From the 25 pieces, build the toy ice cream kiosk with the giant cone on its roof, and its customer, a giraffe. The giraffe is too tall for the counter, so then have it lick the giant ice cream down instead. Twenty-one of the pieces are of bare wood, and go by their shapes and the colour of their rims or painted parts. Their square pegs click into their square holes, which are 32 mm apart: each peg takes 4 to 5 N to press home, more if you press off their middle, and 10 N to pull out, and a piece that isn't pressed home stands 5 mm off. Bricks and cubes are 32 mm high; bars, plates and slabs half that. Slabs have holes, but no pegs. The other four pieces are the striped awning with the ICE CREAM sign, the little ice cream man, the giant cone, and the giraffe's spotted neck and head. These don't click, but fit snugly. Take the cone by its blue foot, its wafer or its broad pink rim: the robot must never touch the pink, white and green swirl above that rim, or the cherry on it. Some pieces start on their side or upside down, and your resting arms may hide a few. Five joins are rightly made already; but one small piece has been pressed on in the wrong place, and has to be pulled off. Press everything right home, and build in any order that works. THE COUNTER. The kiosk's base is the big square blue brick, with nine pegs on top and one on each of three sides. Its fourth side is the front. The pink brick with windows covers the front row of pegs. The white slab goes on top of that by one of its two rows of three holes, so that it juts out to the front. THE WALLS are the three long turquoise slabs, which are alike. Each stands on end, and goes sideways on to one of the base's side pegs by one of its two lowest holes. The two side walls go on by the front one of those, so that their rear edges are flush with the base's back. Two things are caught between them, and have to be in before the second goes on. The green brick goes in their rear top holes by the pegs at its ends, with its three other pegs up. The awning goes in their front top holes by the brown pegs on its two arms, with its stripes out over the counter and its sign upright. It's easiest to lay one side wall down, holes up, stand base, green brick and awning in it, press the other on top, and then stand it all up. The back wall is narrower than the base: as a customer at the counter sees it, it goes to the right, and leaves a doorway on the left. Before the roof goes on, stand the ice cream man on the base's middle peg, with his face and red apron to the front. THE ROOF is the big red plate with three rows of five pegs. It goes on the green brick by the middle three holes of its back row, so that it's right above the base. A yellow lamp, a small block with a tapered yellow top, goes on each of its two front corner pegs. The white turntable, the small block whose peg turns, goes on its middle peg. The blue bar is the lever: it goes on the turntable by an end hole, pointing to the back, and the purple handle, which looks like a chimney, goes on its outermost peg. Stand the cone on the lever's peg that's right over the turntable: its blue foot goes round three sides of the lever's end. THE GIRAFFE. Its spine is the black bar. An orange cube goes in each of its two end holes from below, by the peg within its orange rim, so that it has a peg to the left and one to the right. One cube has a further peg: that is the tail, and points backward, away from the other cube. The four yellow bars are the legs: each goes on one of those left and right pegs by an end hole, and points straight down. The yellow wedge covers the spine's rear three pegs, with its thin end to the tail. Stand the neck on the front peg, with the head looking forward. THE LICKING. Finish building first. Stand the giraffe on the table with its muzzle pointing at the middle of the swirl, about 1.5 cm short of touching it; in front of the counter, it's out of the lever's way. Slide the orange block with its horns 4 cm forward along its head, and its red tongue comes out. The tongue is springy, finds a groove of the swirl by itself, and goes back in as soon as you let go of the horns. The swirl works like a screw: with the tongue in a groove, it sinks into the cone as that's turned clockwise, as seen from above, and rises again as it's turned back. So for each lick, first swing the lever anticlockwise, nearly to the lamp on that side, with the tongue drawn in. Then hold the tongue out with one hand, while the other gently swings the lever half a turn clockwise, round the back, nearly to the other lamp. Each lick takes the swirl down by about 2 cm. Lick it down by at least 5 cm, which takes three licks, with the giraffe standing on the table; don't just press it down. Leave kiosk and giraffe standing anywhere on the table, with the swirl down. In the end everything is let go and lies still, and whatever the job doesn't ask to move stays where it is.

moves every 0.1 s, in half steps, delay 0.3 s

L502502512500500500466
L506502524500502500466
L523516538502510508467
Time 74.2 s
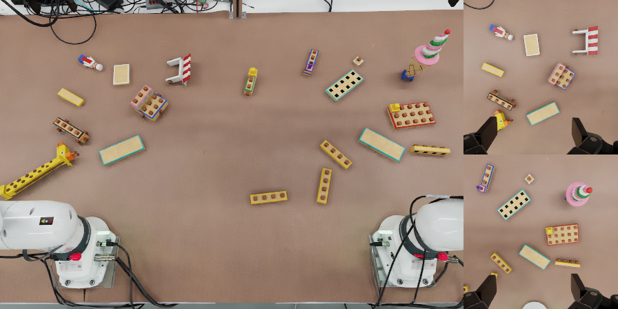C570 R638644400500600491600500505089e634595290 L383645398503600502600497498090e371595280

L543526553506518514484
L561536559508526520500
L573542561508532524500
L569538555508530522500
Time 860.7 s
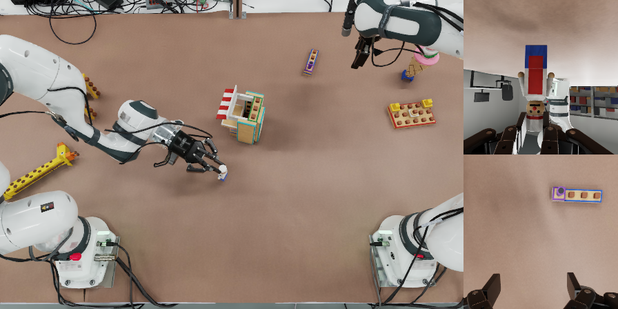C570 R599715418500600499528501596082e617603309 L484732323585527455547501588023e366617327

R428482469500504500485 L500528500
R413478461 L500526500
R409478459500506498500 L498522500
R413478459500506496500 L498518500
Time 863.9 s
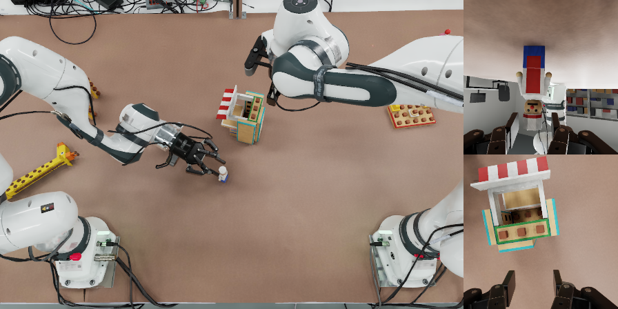C570 R525708373499600498538502592050e607601295 L484739325586527457544501590044e365622331

R463514453504504498500 L456482511
R463518451504504498500 L450478515502508502500
R461520447506504498500 L448472517506510504500
R455524439506506498500 L442466523506512506500
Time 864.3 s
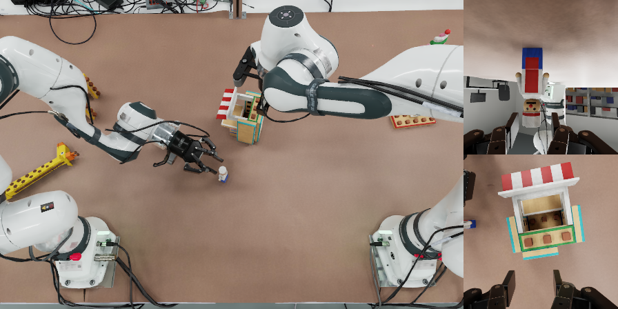C570 R518708364499600497540503592050e606601293 L481738328587526457544500590044e363622331

R465520453506504498500 L450470517504512508500
R463524449506504498500 L442472523510516510500
R461526447506504498500 L435476531516522510500
R455530439506506498500 L427474541522524512500
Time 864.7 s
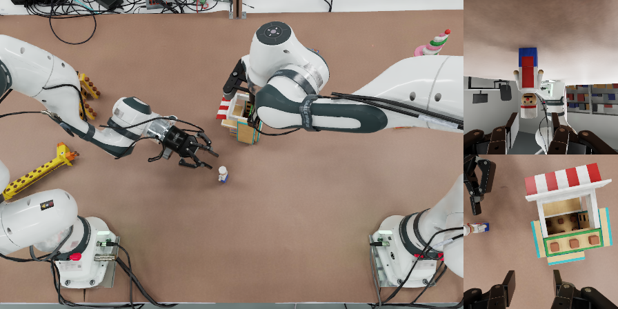C570 R512710354499600497541503591050e605601291 L477736332586526456546496589044e362620329

R465528455504504500500 L437478531516520510500
R459532457504504500500 L435476535516520512500
R451536457506506498500 L429478535518522514500
R441540449504506498500 L423478545522524514500
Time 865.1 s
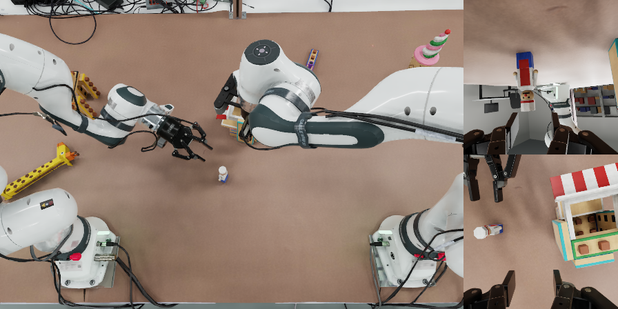C570 R507712344500600497542503591050e604601289 L471733338582532452553488584044e362616325

R449536461504504498500e466516509 L433478533516518512500
R441536465506504498500e458522511 L431478535516518514500
R432536469506506500500 L427478535518520514500
R422540469504506500500 L421478543522524516500
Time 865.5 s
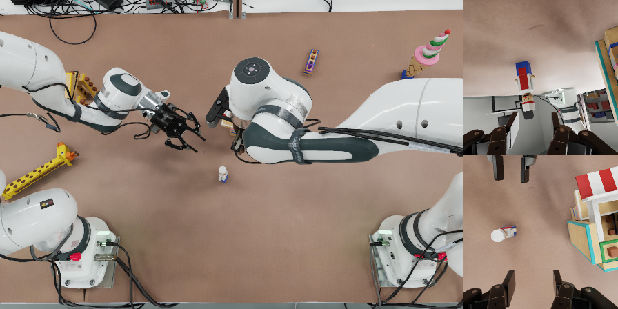C570 R501715335500600497544503590050e601602288 L465732345577540449561480577044e362614322

R436534481504504500500 L433478531516518514500
R440538485 L427476537518518516500
R442540485504504498500 L421478541522522518500
R444540485504506498500 L417478543524522518500
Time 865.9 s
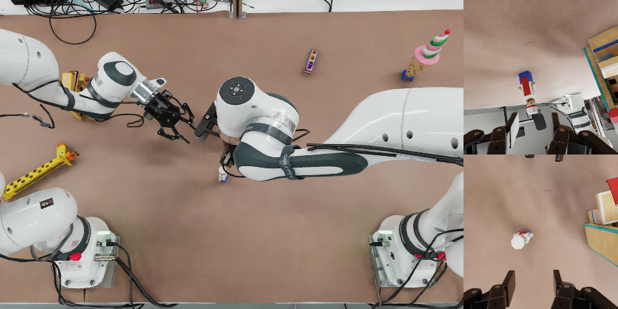C570 R494719328500600498545502589050e597604288 L458730353571547448568474569044e362612320

R450540487504504500500 L413474551526524518500
R458542493 L409472555528524518500
R466538499 L413474547526524516500
R474534506 L409474549528524518500
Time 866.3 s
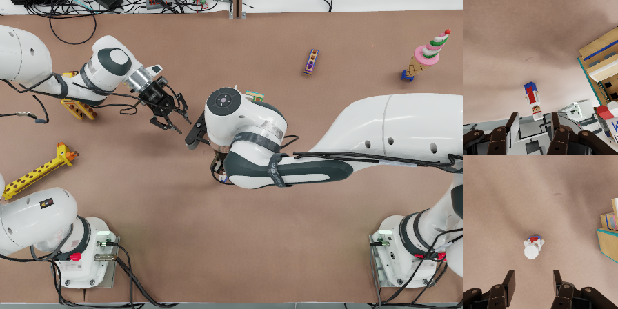C570 R488722324500600497546502589050e592607289 L451729361564557449574470560044e362610318

R478530508 L407474551528526518500
R480526508 L411474545526524518500
R482522508 L409472549526524520500
R482518508 L405472552528524520500
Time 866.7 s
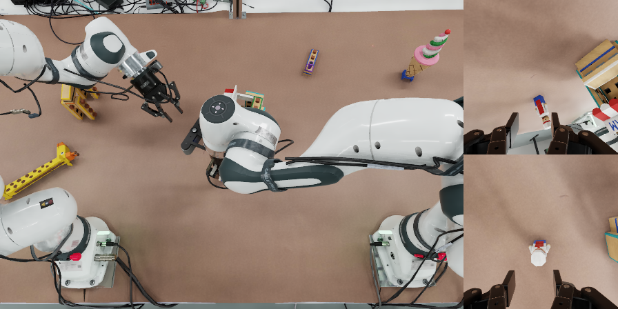C570 R486726323500600497546502589050e590608289 L443727370556568452582466547044e363609316

R482516508 L411474547526522520500
R482516508 L409472549528524522500
R484516508 L405472550528524524500
R484516508 L411474545526522522500
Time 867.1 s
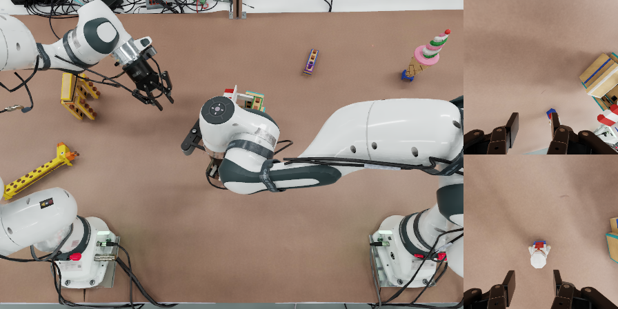C570 R486727323500600497546502589050e589609289 L434725380547578458588465533044e363608315

R486514506 L409474551528520524500
R486512504 L407474555528522526500
R488510504 L413476551528520524500
R488508504 L411474555528520526500
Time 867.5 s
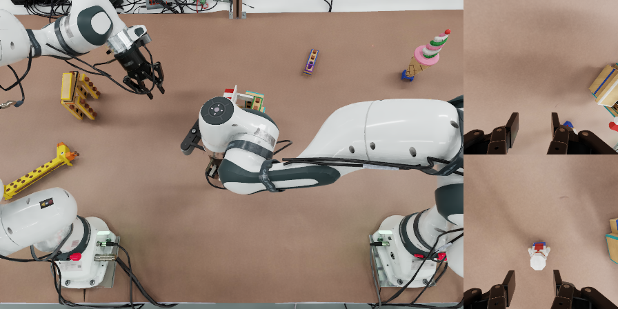C570 R486727324500600498546502589050e589609289 L425722389537586465593468519044e364607313

R490508504 L409474559530520528500
R490510504 L413476551528518526500
R490510504 L413472555528518528500
R490510504 L413472553528518528500
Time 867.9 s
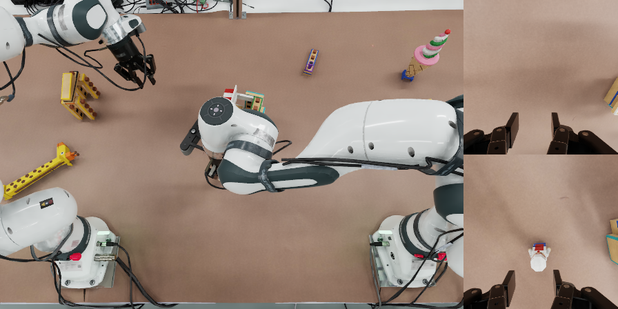C570 R485727323500600498546502589050e589609289 L416720398527593475596474506044e364606312

R490510504 L415472551526516528500
R490510504 L431476533518512522500
R490508504 L438476525516510520500
R492506502 L440478523514510520500
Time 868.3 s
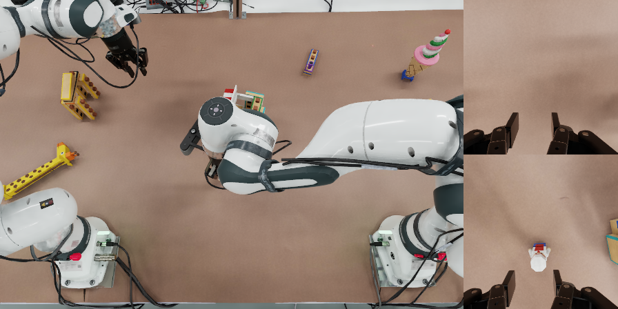C570 R485727324500600498547502588050e588609290 L408719407516598486598483494044e364606311

R496504502 L440478523514508520500
L442478519512506520500
L446478515510506518500
L448478513510506518500
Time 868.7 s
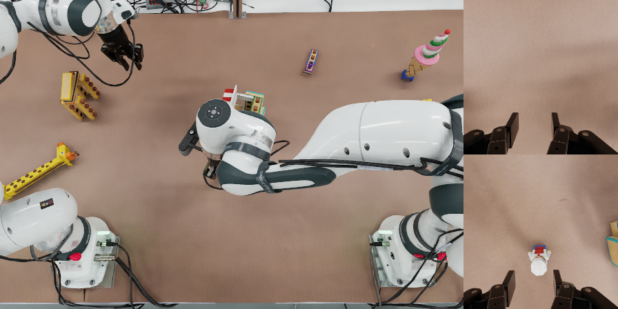C570 R484729324500600499547501588050e587610290 L404718412511599492599488488044e365605311

L450478511510504518500
L450478509508504516500
L452478507508502516500
L452480507508502516500
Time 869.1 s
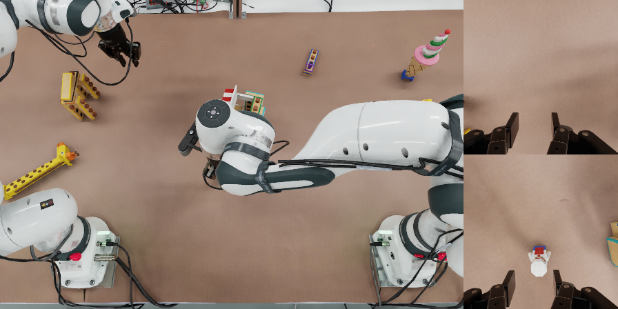C570 R484729324500600499547501588050e587610290 L401717415508600496599492485044e365605311

L456480503506502516500
L458482499504502514500
L462482497502500512500
L462482495502500512500
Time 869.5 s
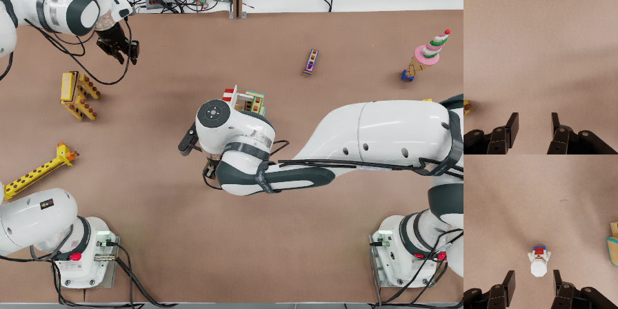C570 R484729324500600499547501588050e587610290 L400717417506600499598494483044e365605310

L462482495502500512500
L462482495502500512500
L462482495502500512500
L462482495502500512500
L468482493502500510500
L478486492500500508500
L488494488
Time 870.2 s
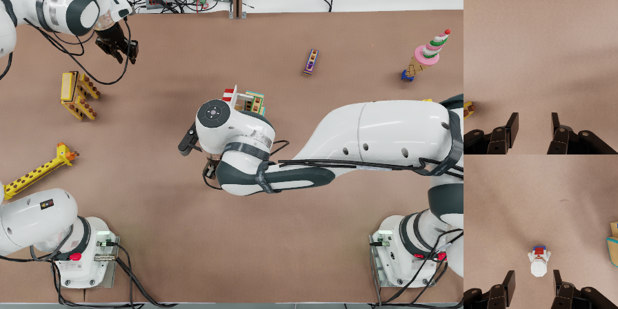C570 R484729324500600499547501588050e587610290 L398716417504600500598496483044e365605310

L492500488
L494504488
L494506488
L494506488
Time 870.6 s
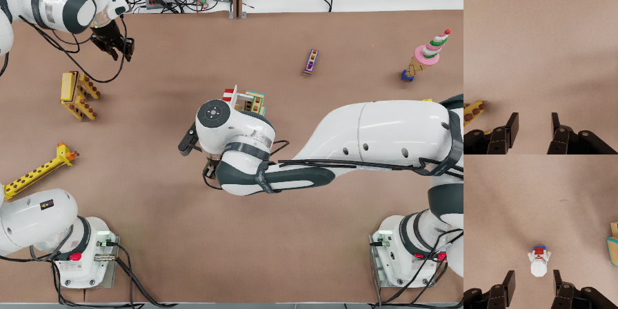C570 R484729324500600499547501588050e587610290 L396714418501600501599499483044e366604309

L494506488
L494506488
L494506488
L496504490
L496502494
L498500496
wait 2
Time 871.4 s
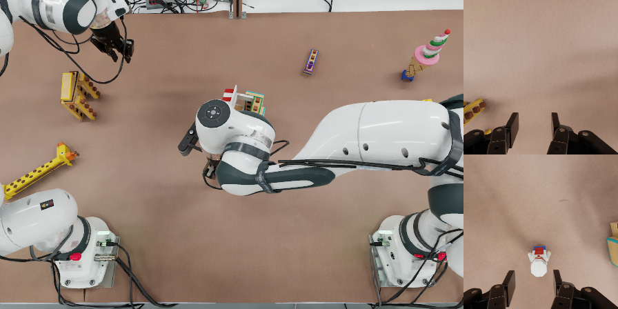C570 R484729324500600499547501588050e587610290 L395715416501600500598499483044e366604309

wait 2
R504510504500498500500
R508522506502494500500
R506534506
R506542504
R504544502
R502542502
R500538502
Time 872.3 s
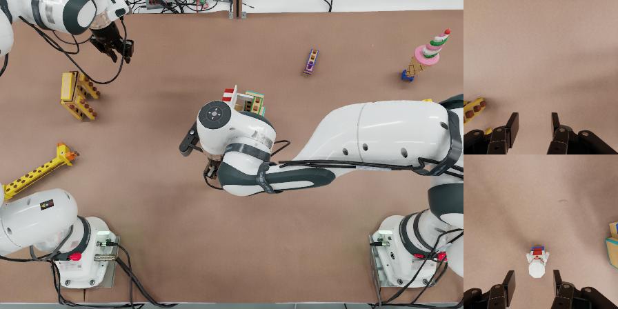C570 R485731324499600500546500589050e587610290 L395714416500600500598500483044e366604308

R498534504
R498532504
R498532504
R498528504
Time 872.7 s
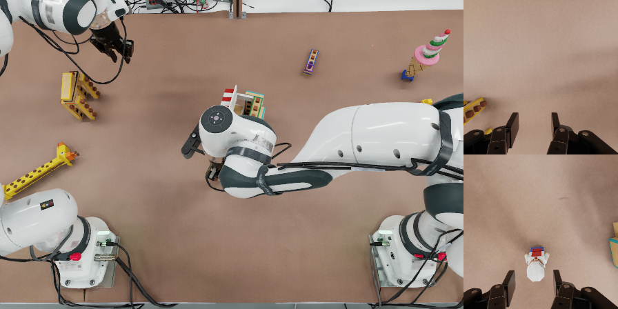C570 R485734324500600500546500589050e586611290 L395714416500600500598500483044e366604308

R498524502
R500520502
R500516502
R500514502
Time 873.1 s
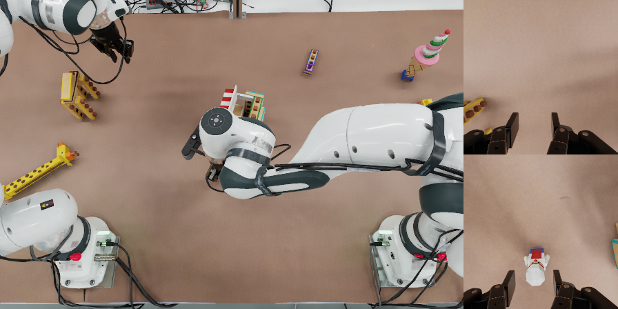C570 R485737324500600500546500589050e585612291 L395714416500600500598500483044e366604308

R500514502
R500514502
R500514502
R498512502
R498506502
hold
